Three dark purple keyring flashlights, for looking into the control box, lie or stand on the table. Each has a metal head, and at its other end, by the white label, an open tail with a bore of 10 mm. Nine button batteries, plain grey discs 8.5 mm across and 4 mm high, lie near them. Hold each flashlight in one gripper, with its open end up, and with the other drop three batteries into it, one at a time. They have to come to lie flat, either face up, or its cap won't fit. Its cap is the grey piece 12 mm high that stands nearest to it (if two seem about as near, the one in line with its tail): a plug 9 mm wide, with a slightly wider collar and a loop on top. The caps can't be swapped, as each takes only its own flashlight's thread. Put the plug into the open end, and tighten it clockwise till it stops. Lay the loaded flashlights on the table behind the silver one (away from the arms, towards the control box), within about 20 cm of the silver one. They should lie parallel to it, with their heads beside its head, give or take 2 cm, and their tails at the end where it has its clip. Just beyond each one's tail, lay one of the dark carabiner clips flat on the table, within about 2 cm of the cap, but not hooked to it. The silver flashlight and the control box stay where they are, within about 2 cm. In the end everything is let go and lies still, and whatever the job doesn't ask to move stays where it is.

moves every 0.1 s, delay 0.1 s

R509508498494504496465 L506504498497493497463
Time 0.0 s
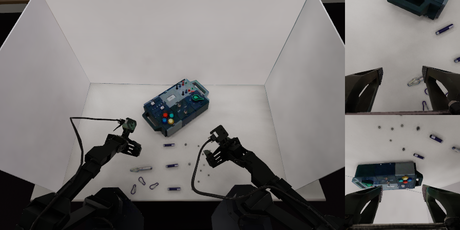C559 R537710334461577550418495443065 L447726345505591541409488539066

R518517497489508493465 L513508496494486494463
R524522496485511491478 L518511495492482493476
R527522498484512491500 L521510497493481493495
R527521498484512492500 L522508499494481494500
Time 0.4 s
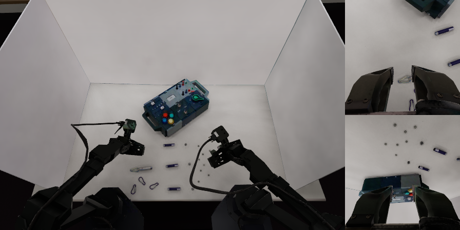C559 R543717332472586542413496450031 L451730342504594534402497521029

R527519499484513492500 L522508499494481494500
R526518498484512493500 L522507499495481495500
R525518498484512494500 L522507499495480495500
R525518499484512494500 L523507499495481496500
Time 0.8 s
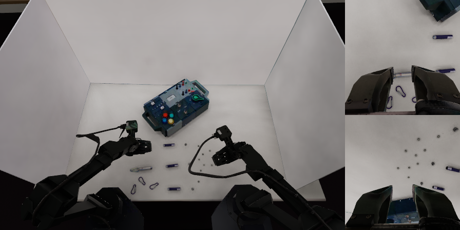C559 R552725330487596526407498463031 L457734341502596527400504495029

R526519499483512494500 L523507499495481496500
R526519498483511495500 L523508498495480497500
R526519498483512496500 L522508498495480497500
R516511500489508498500 L522508498496480498500
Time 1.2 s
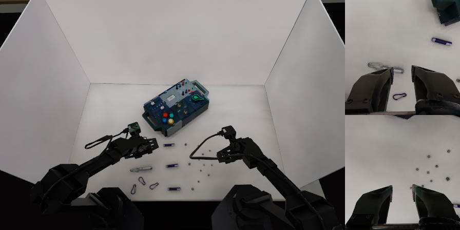C559 R561733328498600506403499477031 L464738340499598520406506468029

R507503503496504499500 L523508498496479498500
R501498504 L523508497497479499500
R500497504 L523508498497479499500
R500496504 L523507498498479500500
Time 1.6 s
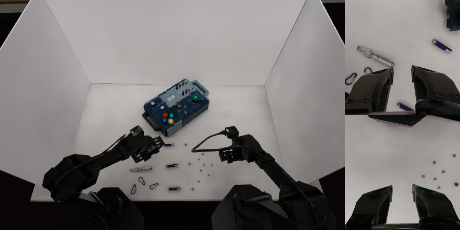C559 R564735328500600499402500482031 L470742339496599514418505442029

R500497504 L523508498498479501500
R500497503 L523507497498479501500
R499498502 L522508496499480501500
L522508496499479502500
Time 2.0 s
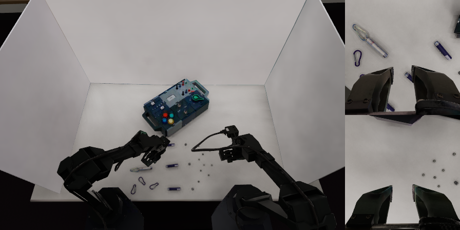C559 R564735329500600499402500482031 L477746338491599509438501422029

L524508497500479502500
L523508496500479503500
L523507496501479503500
L523507496502479503500
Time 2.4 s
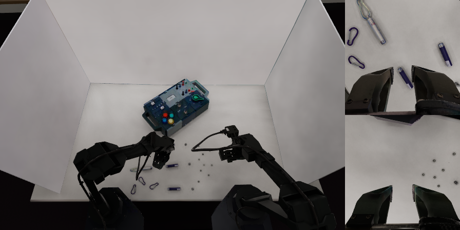C559 R564734329500600500402500482031 L484751337485599505462499408029

L523508496502479503500
L522507496503479504500
L522506496503480504500
L516502498503487502500
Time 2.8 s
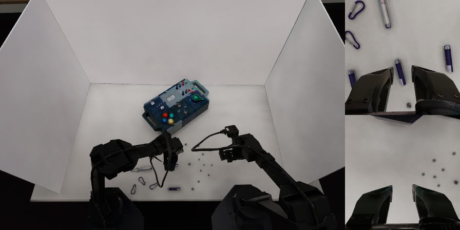C559 R564734329500600500402500482031 L490755335478598502489499401029

L512503498502489502500
L511504499503488502500
L511505498503487502500
L509501499503492501500
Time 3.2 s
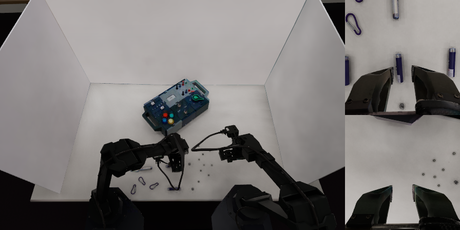C559 R564734329500600500402500482031 L493758335474597500506502400029

L507500500502497500500
L505501500
L505501500
L506502501
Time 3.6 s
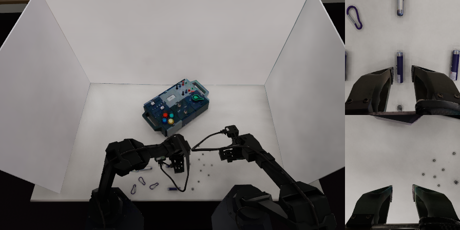C559 R564734329500600500402500483031 L494760335472596500511503401029

L506502501
L505500500
L505497501
L505495500
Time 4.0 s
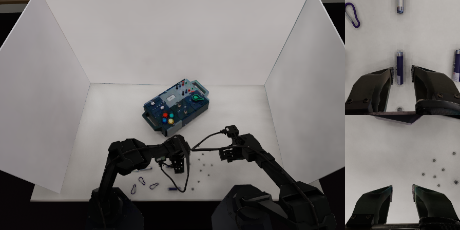C559 R564734329500600500402500483031 L494763335472596500511503401029

L505495500
L504494501
L504495501
L504495501
L504495500
L502496500
L501496501
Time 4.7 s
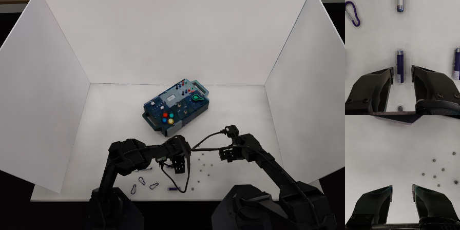C559 R564734329500600500402500483031 L495762334472596501510504401029

L501498501
hold
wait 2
L500506500
L499510500500499499500
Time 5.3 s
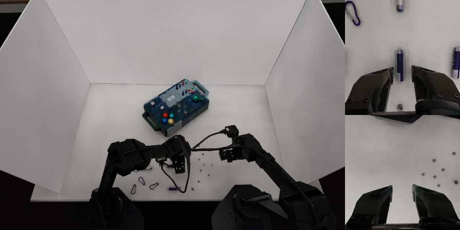C559 R564734329500600500402500483031 L495762335473596501510504401029

L499513499
L496514497
L493514497
L492514497
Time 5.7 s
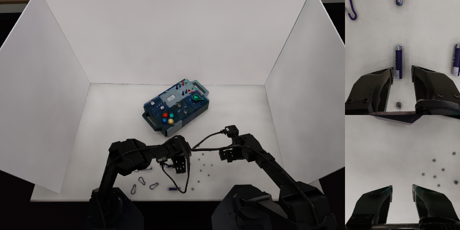C559 R564734329500600500402500483031 L497763335476597502511505401029

L491515497
L490516496498499503500
L490515497498499502500
L490514496498499502500
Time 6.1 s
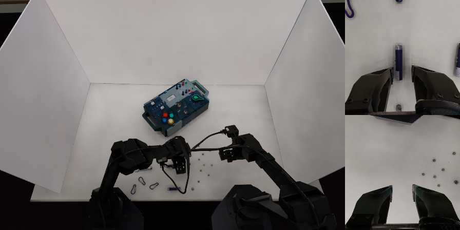C559 R564734329500600500402500483031 L497766335476597502511505401029

L490511496498499502500
L490509497498499503500
L490509497498499503500
L490508497498499503500
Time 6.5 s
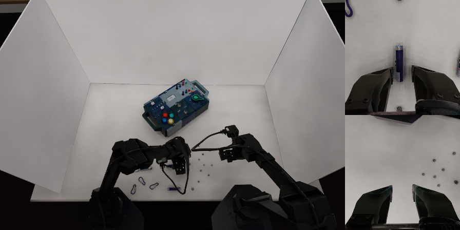C559 R564734329500600500402500483031 L497767335476597502511505401029

L489508497498499503500
L492506499
L496503499
L498502499
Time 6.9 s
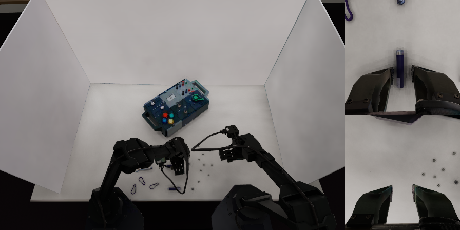C559 R564734329500600500402500483031 L495768335474597501511504401029

L499501499
hold
hold
L500501499500500500478
L500500500500500500478
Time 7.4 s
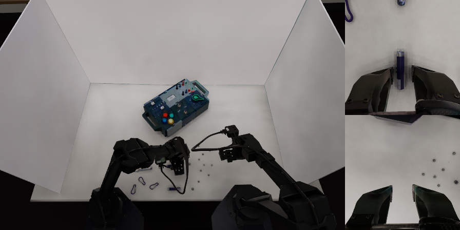C559 R564734329500600500402500483031 L495769334474597501512504401023

L500500500500500500489
hold
hold
hold
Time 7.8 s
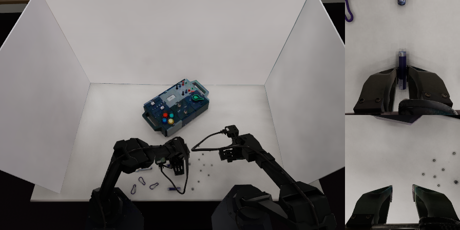C559 R564734329500600500402500483031 L495769334474597500512504401012

L500488500496501501490
L500475500492502501490
L502474501486503499490
L506476503482503497490
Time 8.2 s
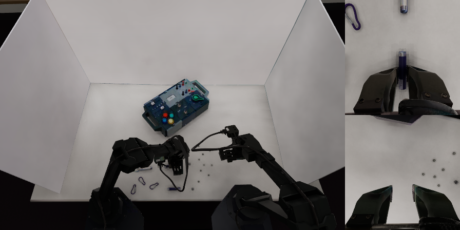C559 R564734329500600500402500483031 L493766333471596493509496401012

L507480503480503495490
L506483502480503495490
R489509505500501501490 L506487501482502494490
R477517510500503503490 L506489501485501494490
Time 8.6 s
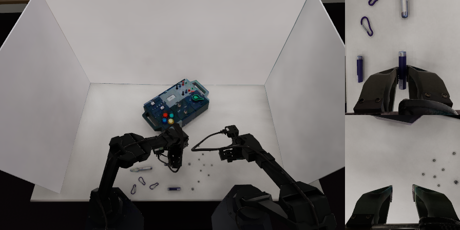C559 R564735329499600500401499483029 L493760333475592472503471404012

R468523512500503503494 L506490501486501493490
R477515509500502502500 L506492502491501495490
R477515510501502503500 L506493502492500495490
R474517512501504503500 L506491501491500493490
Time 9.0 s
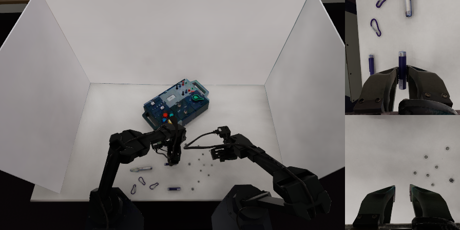C559 R556741331497600498401497486021 L493758332480588457500457410012

R468521514501505504500 L506491501489501491490
R477514510501503503500 L505493503493500494490
R477514511501503503500 L505494501493499494490
R473518512501504503500 L506492500492500491490
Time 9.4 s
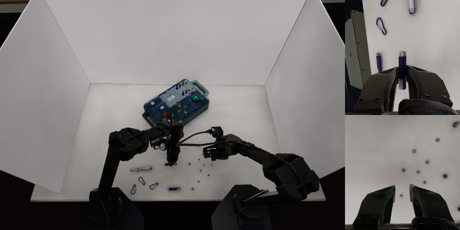C559 R547748334494600498401493491021 L494756331486584448496447416012

R467521514501504503500 L506490499490500489490
R476514510501502502500 L505493503493499493490
R478515510501503503500 L505494501493499492490
R475520511501504504500 L506493499493499490490
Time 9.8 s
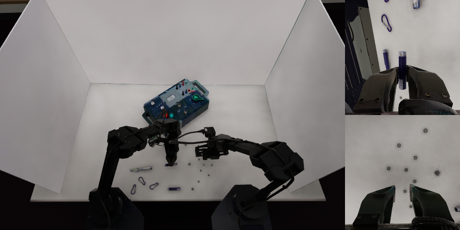C559 R538754337491600498401491495021 L494754330494579439490439422012

R471524513501505504500 L506492498492499488490
R479522509501503503500 L503491497490497486490
R488519506 L503491493488497483490
R496511503 L504491492489496481490
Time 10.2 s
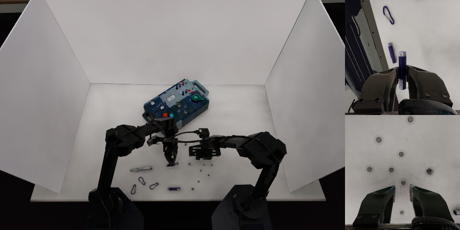C559 R531763340488599498401488500021 L496752329506573431480434428012

R497503503 L504490492490494481490
R498498502 L504490492492493480490
R498497502 L505489492493493479490
R498497502 L505488494496492479490
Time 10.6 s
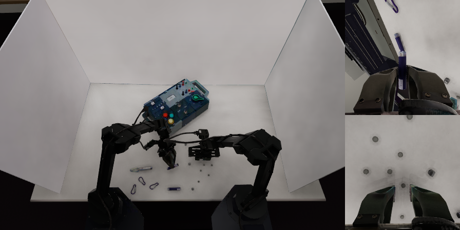C559 R530765340487599498401487501021 L496750326526560424467432435012

R498497502 L506486494498491479490
R498498501 L506487495500489479490
R499498501 L505487495501489479490
R499497501 L505488496503488480490
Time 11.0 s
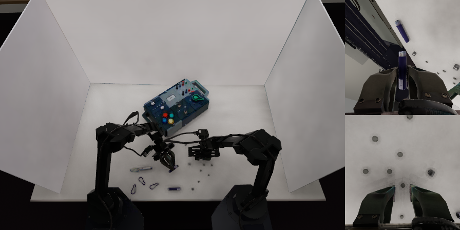C559 R530765340487599499401487501021 L497747323547548427456440433011

R500498501 L505488496504487481490
L505488496506486482490
L504489496506486482490
L504489496508485483490
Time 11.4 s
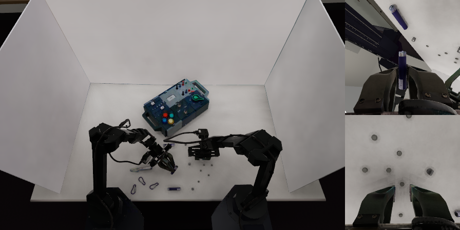C559 R530765341487599499401487500021 L498744321567539437454456423011

L504490496509485484490
L503490496510485486490
L503491496511484487490
L502492497512484489490
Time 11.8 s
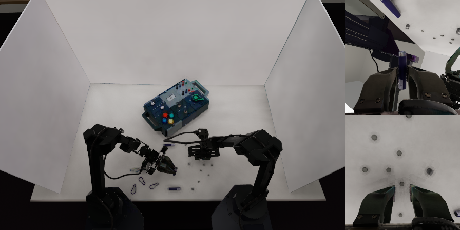C559 R530764341487599499401487500021 L499742318583531454461475412012

L502493498512483490490
L502497499513483491490
L501501500513483493490
L501504500508489496490
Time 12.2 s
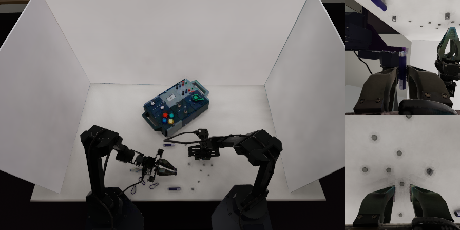C559 R530764341487599499401487500021 L499740318594526477477496403012

L501506497502495498490
L501507497
L501508496
L501508496
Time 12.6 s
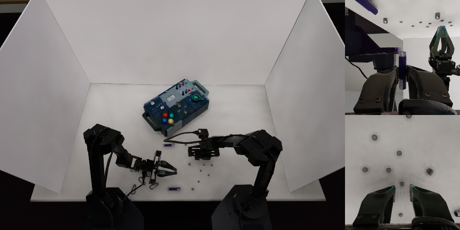C559 R530764341487599499401487500021 L499742318596525485484501401012

L501506497
L501503497
L502501498
L502500499
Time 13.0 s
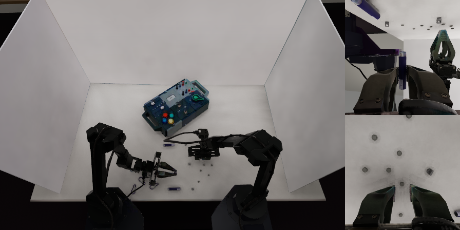C559 R530764341487599499401487500021 L499744318596525485484500401012

L502500498
L501501498
hold
hold
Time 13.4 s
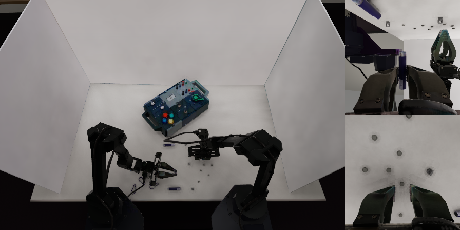C559 R530764341487599499401487500021 L499744317596525485484500401012

hold
R499504500
R499507501
R499509500
R500510500
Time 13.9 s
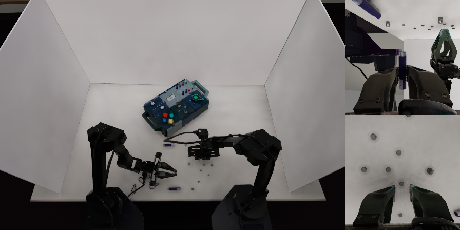C559 R530765341487599500401487500021 L499744317596525485484500401012

R500511500
R500511500
R499508499
R499505501
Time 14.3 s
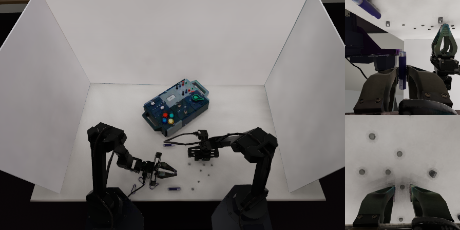C559 R530768341487599500401487500021 L499744317596525485484500401012

R500503500
R500503500
hold
R499502500
hold
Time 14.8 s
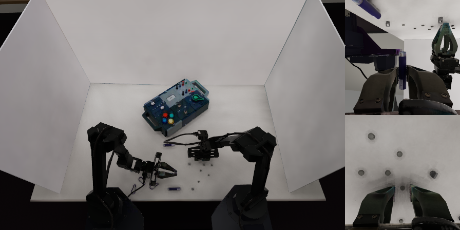C559 R530769341487599500401487500021 L500744317596525485484500401012

hold
R500502499
R500501499500499500485
R501502499500499499485
R500501500500500500493
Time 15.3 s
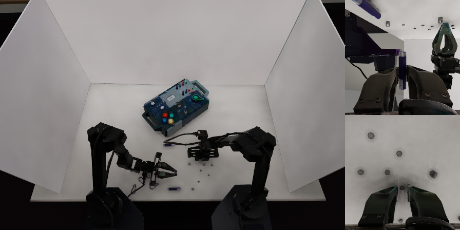C559 R529769341487599500401487500010 L500744317596525485484500401012

hold
hold
hold
R491483492
